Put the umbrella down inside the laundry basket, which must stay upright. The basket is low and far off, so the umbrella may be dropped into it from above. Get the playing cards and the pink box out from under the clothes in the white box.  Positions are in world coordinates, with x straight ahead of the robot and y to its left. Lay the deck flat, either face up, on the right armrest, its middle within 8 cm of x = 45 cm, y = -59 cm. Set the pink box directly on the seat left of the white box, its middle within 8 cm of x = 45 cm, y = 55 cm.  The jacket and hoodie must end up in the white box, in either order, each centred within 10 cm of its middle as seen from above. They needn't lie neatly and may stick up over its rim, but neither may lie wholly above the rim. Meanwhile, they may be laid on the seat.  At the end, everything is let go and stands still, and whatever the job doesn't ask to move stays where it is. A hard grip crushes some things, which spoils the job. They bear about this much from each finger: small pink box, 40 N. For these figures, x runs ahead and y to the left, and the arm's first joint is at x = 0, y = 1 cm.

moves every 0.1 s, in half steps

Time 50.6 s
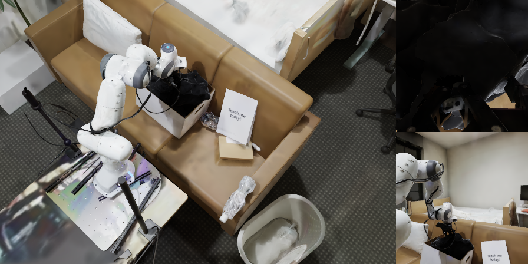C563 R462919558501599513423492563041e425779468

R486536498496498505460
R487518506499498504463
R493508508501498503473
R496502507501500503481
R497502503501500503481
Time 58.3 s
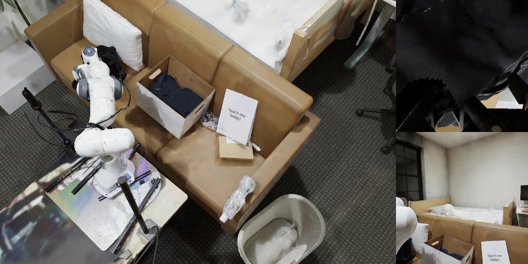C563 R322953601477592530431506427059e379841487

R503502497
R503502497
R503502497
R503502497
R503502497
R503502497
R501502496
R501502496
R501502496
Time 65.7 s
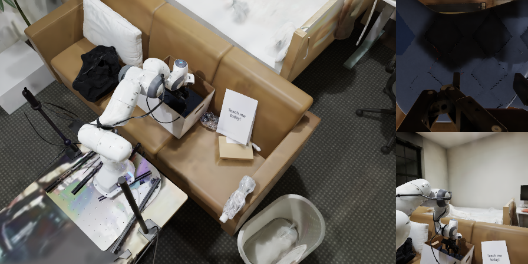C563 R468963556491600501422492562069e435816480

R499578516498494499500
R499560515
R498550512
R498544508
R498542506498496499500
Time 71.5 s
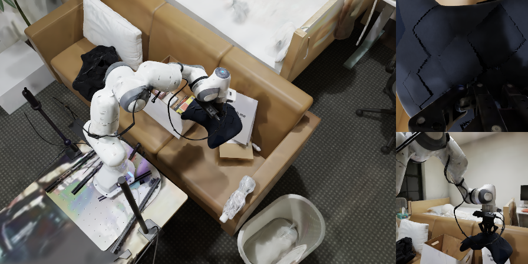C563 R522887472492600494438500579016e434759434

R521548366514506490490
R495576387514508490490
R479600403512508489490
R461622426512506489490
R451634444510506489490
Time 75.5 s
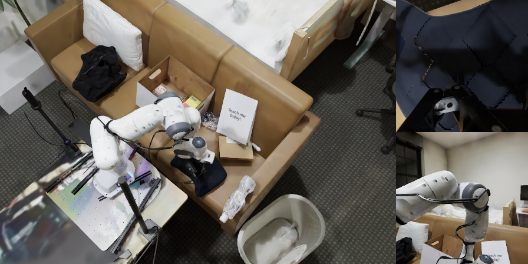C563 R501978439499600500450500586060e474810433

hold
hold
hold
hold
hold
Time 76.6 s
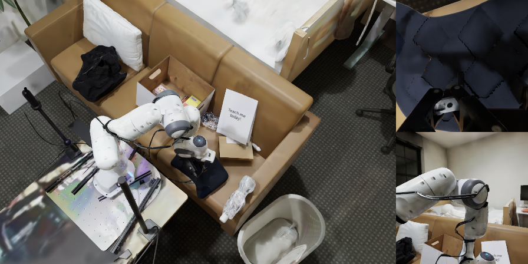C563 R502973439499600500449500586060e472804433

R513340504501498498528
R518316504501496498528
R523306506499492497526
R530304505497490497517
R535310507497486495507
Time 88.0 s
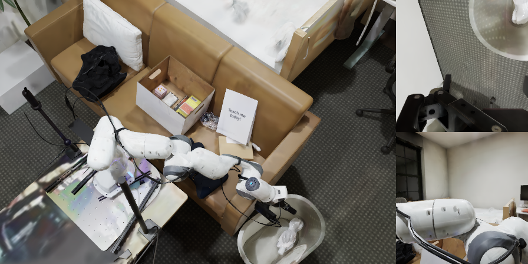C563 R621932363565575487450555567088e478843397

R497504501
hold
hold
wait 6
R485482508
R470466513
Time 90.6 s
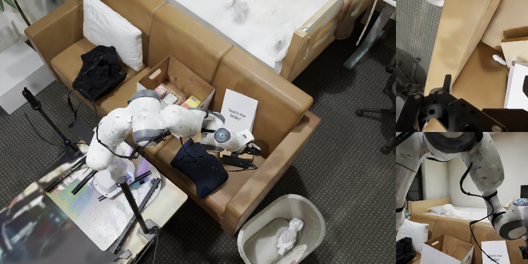C563 R565894428545588515414539534088e452768406

R361472650494462513500
R363478649494462511500
R369482649494464511500
R371482649496464511500
R374484648496466511500
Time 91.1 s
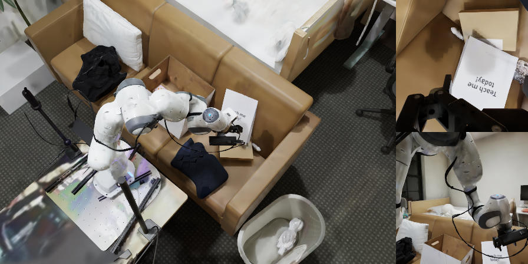C563 R542894458533592523406530514088e443761414

R378482648497466510500
R380484648497468510500
R380484648497468510500
R382484649497468510500
R382484649497468510500
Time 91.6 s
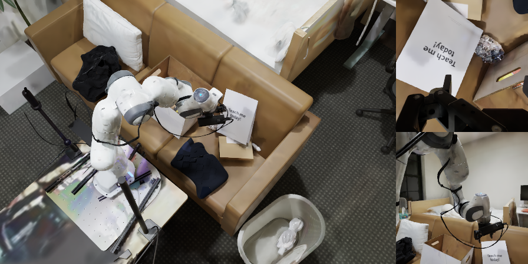C563 R520894487519594527403522495088e437758422

R384486649499468510500
R388486651499468510500
R391484654499468508500
R396486658501468509500
R394490663501466511500
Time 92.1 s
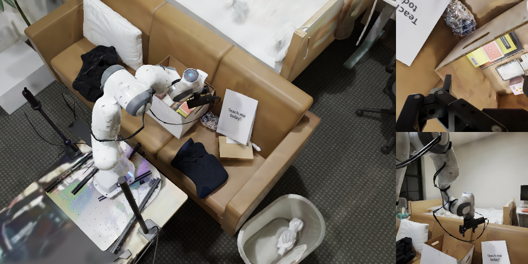C563 R497893513507596528404514476088e434759430

R395494666502466513500
R399498669502466513500
R400500671504468514500
R399502675504468514500
R396508677504468514500
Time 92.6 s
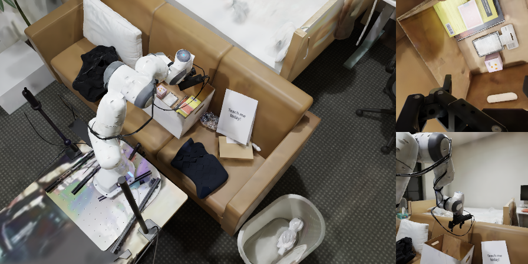C563 R476893541493596527410506457088e436764440

R396512677504466514500
R396526677503466516500
R397538675505464518500
R407570661505464518500
R416596649505464518500e536640609
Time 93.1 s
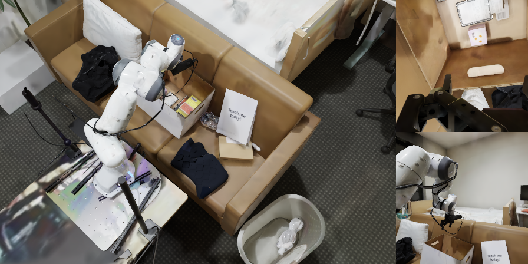C563 R455900567479595523420497440088e441778455

R433630621505466518500e536654602
R448654596505466516500
R460666571505470512500
R467666557503476509500
R469660544502482507500
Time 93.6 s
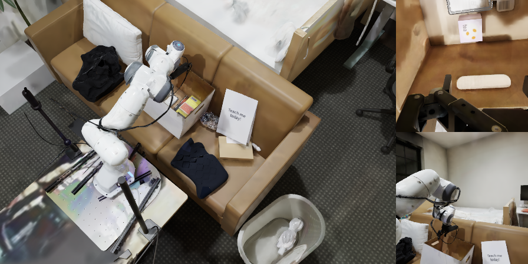C563 R444929577468593516430488429088e445802470

R468654540500484506500
R470642534501486504500
R473632531501488503500
R480604529503490503500
R486578529504490501500
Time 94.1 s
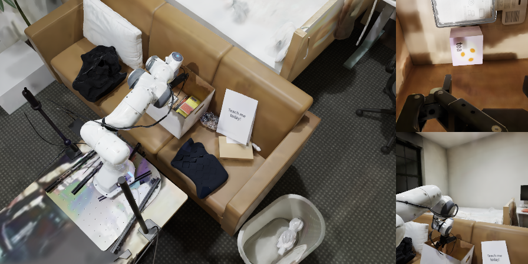C563 R438956576465593511434483427088e443824477

R496540532506492502500
R502514532506492500500
R503496530508492501500
R504490527508492501500
R501490523508492501500
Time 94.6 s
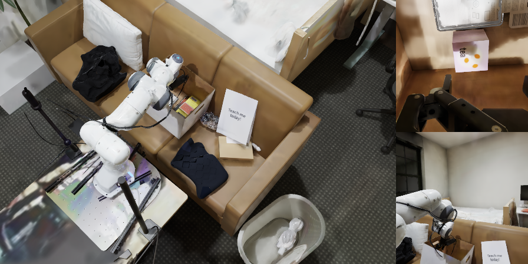C563 R438961578464593510434483427088e442830478

R498492520506492500500
R494494517506494502500
R494496513
R495498509
R496498505
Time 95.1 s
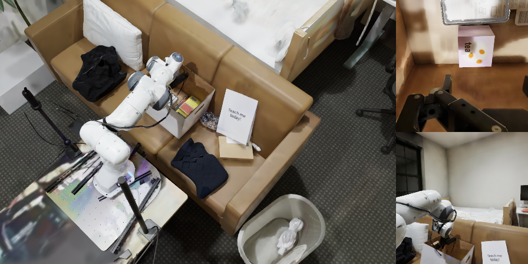C563 R438960580464593511437485424088e441831478

hold
hold
hold
hold
hold
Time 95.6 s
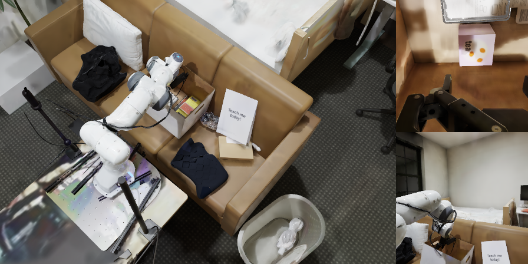C563 R438960581464592512437485424088e441831478

hold
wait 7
R496520499
R493540502
R490568505503498499500
R487588513
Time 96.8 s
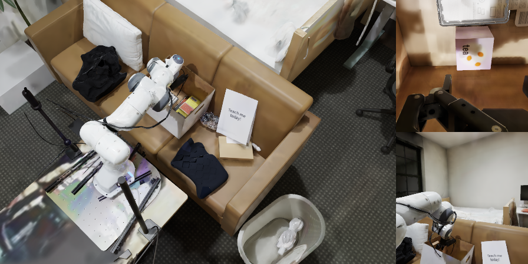C563 R437964579462592511437484424088e441834478

R488588517505498497500
R491578520506500496500
R496566520506500496500
R500556521506500496500
R500550519506500494500
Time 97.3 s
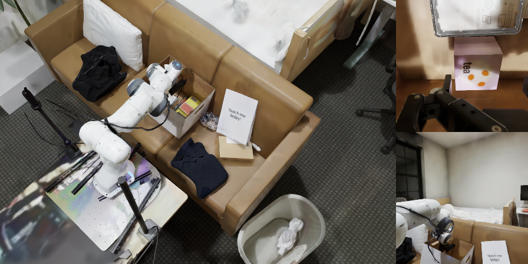C563 R434976579462592512438484423088e437846479

R499550516506500496500e458558505
R498548514506500496500
R498548512504498493500
R502536513502498492500
R505526512502500492500
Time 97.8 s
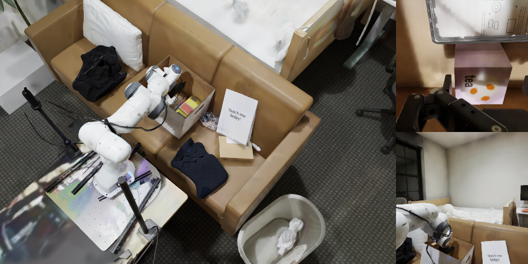C563 R433983580461591514439486422088e433853479

R507516511502500492500
R510510508500500494500
R510508508500500494460
R508508507500500494460
R503510505500500494460
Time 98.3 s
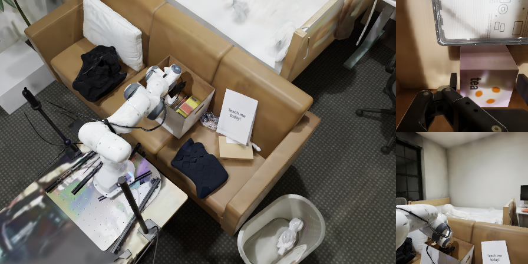C563 R434983581463592514438487422071e432855479

R499508502499500496460
R500506500501500498460
R501504498500502500460
R501504498500502500460
R501504498500502500460
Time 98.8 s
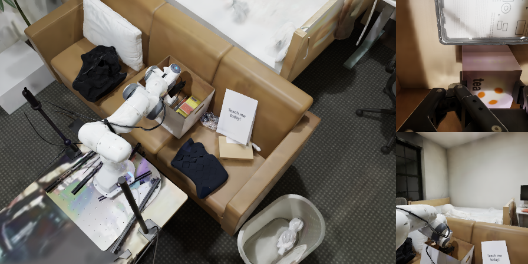C563 R434984582464592514439488422055e431855479

R501504498500502500460
R501504498
R501504498
R501504498
R501504498
R501504498
R501504498
R501504498
R501504498
R501504498
R501504498
R501504498
R501504498
R505482497
R509462497497502501490
R516436497496504501490
R520412496495504503490
R525384494495504503490
R527366488495504503490
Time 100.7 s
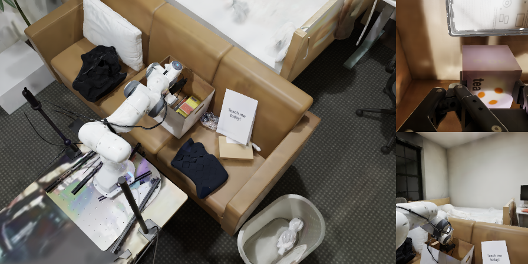C563 R437976584464592515437488423055e434848479

R527352481495504503490
R525346475495504503490
R523340469496504501490e541322484
R519338466496504501490e533324477
R521326463498504499490
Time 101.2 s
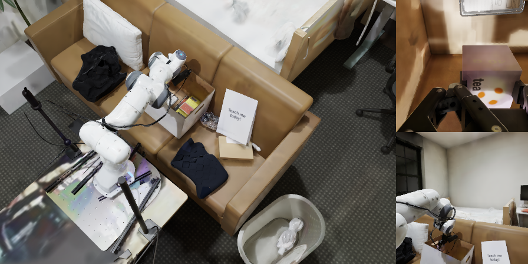C563 R443952586464592518435489425055e440827479

R524316459501504498490
R524308459499508496490
R521302461499510496490
R507302465496516494490
R494304467493520496490
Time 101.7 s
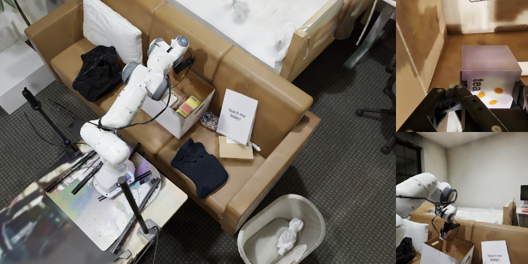C563 R451920588469592523429493430055e441803473

R451330463489524494490
R417354458487526494490
R365396450485528493490
R331426445486532491490
R316450440489532488490
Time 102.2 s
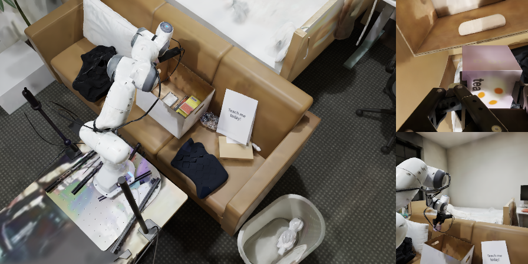C563 R431898589474594524418491444055e429784469

R314464437490532486490
R321466435492532487490
R329466436492532485490
R335468438492532485490
R336472440493532483490
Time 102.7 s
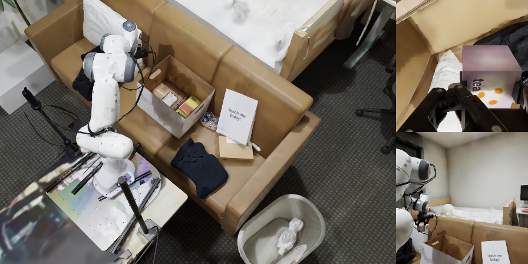C563 R392895584482596523408492462055e408775469

R348496444493534483490
R359518450493536483490
R402564458494536485490
R439600468494534485490
R486644479496532486490
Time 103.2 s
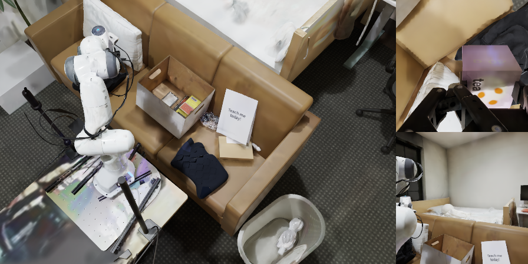C563 R366904578494598520401497484055e390776470

R514676490496530486490
R521684500497522489490
R518680508499516491490
R513672513502508494490
R508666513
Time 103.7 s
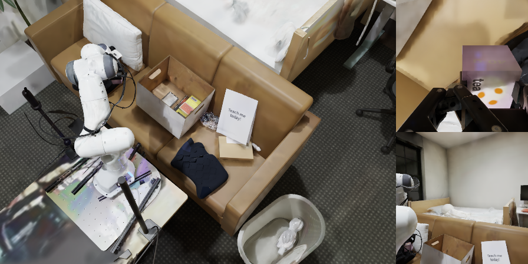C563 R368938576501598518400502496055e383796481

R506662515
R504662514
R503660516
R501660517
R501640517
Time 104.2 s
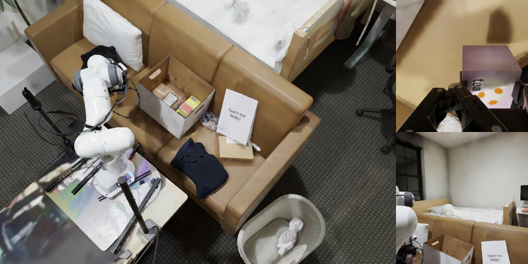C563 R370968576502598518400503496055e382820488

R498620518
R498588518
R498560518
R499544516
R499538515
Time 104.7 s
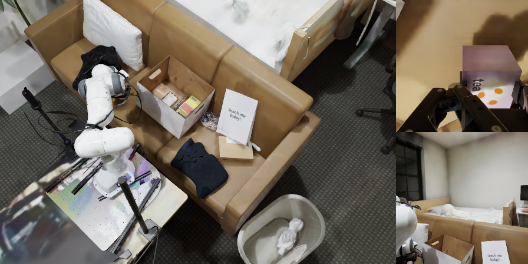C563 R369984577502598519400503495055e382837488

R499536508
R501536504
R503526503
R503516503
R503506503498504499527
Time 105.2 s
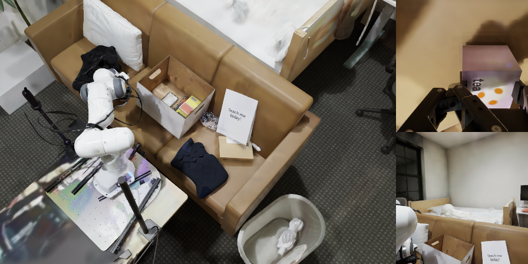C563 R369989578502598520400503495055e382844487

R504500501498504499527
R504496499496504501527
R506496496496504501521
R506498496496504499512
R504498495
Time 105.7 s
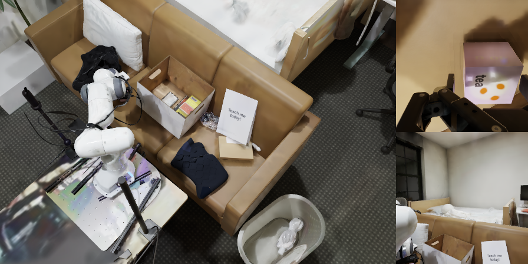C563 R369989578502598520400503497082e382845487

R504498495
R501498496
R501496496
R501496498
R501496498
R501496498
R501496498
R501496498
hold
R499498496
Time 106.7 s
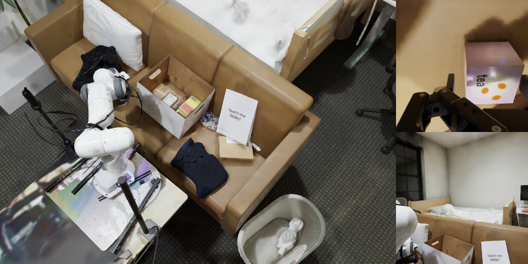C563 R369989578502598519400503497082e382844487

R499500496
R499500496
hold
hold
hold
hold
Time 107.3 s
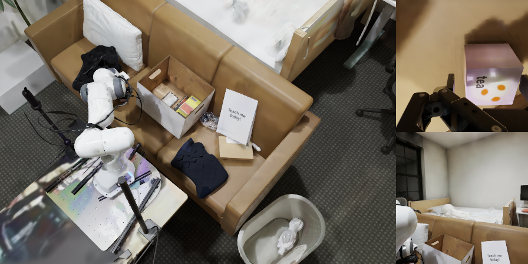C563 R369989578502598519400503497082e382843487

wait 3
R501478496
R501456492
R498420487
R495390484
R495364477499500502507
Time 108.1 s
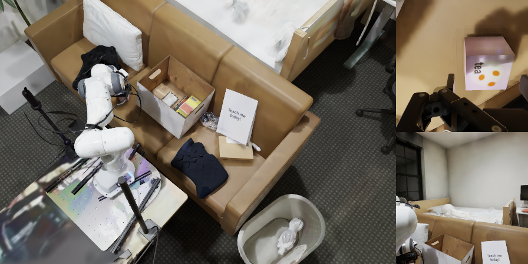C563 R369979578503598519400503497082e381833488

R495348471499500502507
R496328467499500502505
R495316463
R496308461
R496304461
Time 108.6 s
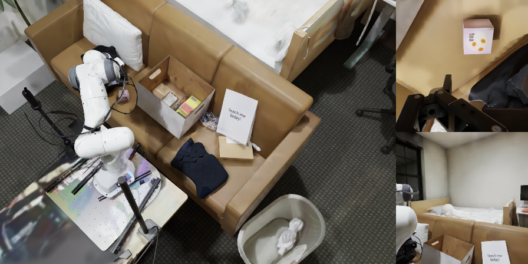C563 R368948577502598520400503498088e381805484

R500304460496506501500
R502306463495514503500
R504306468494532504500
R505306472496546507500
R523322474495556509500
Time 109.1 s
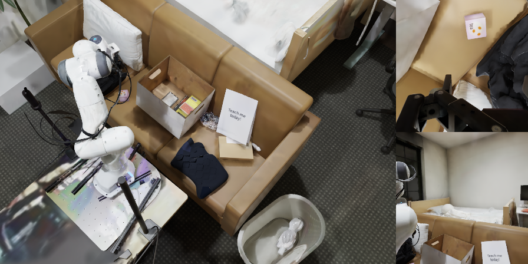C563 R370912573504598517401502515088e382778471

R540336475494562511500
R585376471494568511500
R621410470494572511500
R650452467496572511500
R662482469496568511500
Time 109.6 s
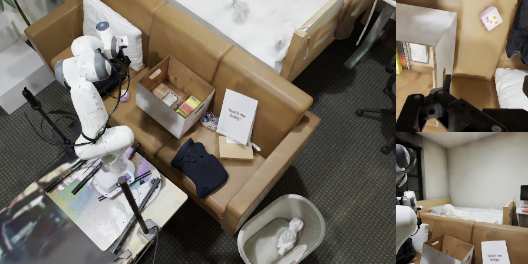C563 R391891567506599512418498557088e387765459

R666502470496564511500
R666510474496562511500
R663510477497560510500
R662510481499560510500
R662510486499558510500
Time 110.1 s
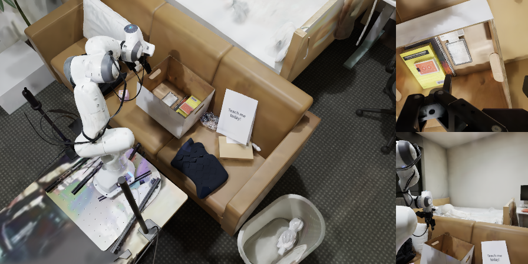C563 R425893559504600507449497586088e396764459

R666514489499560510500
R671518493497560510500
R673520498498558508500
R675524505498558508500
R676526509498558508500
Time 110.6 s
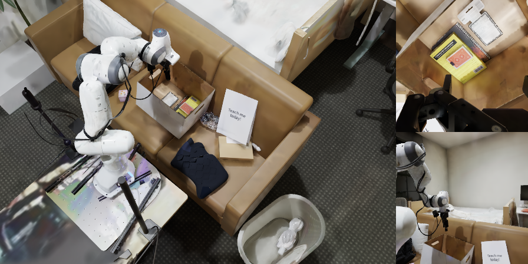C563 R458894550501600503487497599088e406767461

R677536511498562508500
R679546512496564507500
R664574513495568509500
R647598514495570509500e588616571
R598630521496566507500
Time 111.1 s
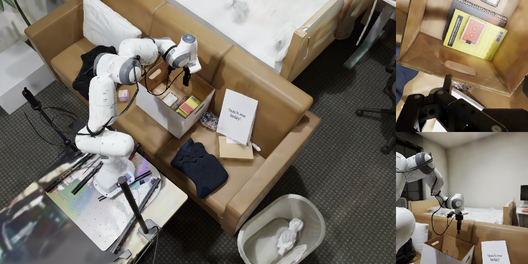C563 R488902544496600501532501595088e417778469

R556654529496562507500
R511678537498558508500
R489692541498554508500
R484694541498538506500
R488690538499522504500
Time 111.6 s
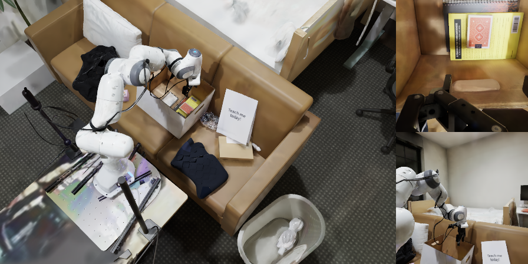C563 R488932543491600496563509578088e423796479

R493676535499510504500
R495664536501502504500
R498634537
R502608539505500504500
R507572538508500502500
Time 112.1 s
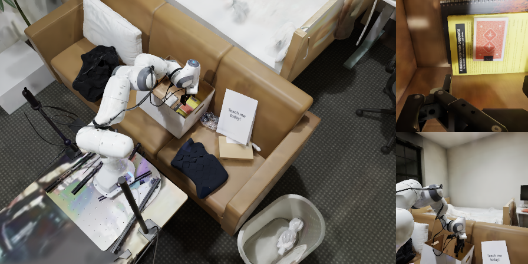C563 R485955542489599492564513576088e426813484

R509546537508500502500
R509528537508500502500
R506522533508500502500
R505520529507500504500
R503522524507500504500
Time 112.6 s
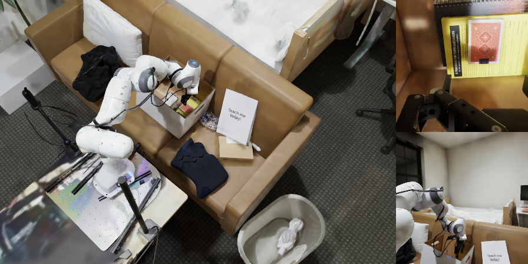C563 R485958545489599493564512575088e427817484

R504520520507500504500
R503514518
R503506516
R501498511
R498496506
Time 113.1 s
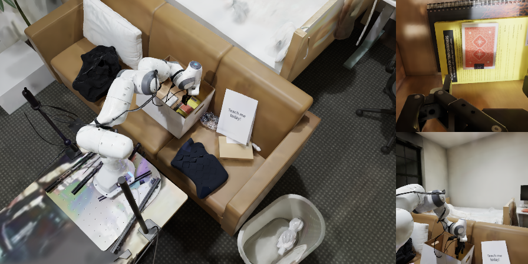C563 R486960547488599495565512575088e429820484

R497496501
R499496497
R499498496
R499498496
R499498496
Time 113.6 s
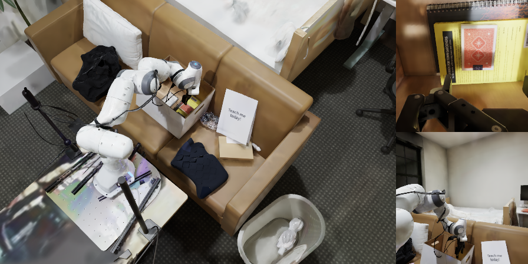C563 R486960547488599496564511576088e429821484

R499498496
R499498496
R499498496
R499498496
R499498496
R499498496
R499496497
R499496497
R498496499
R500496500
R496514501
R491534501
R485566506498498499500
R482594509
R482614515
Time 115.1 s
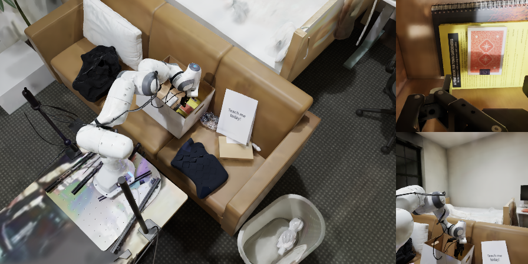C563 R483966545486599494563514576088e429824484

R487622521501496498500
R492610525
R498594527
R502576526
R504566527505504497500
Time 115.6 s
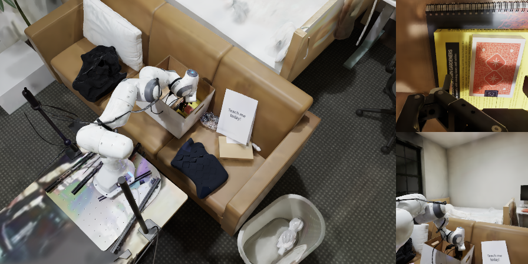C563 R480981546486599492560514579088e429838484

R503560524505504497500
R501558521505504497500
R503548518505506497500
R505536518503506497500
R505526516503506497500
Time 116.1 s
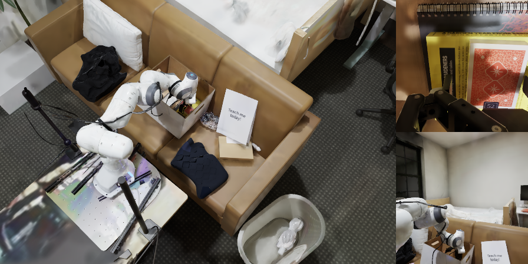C563 R479987546487599493560514579088e429844483

R505520516503506499500
R506518515503506499460
R505518512503506499460
R503518509503504499460
R503512509501502498460
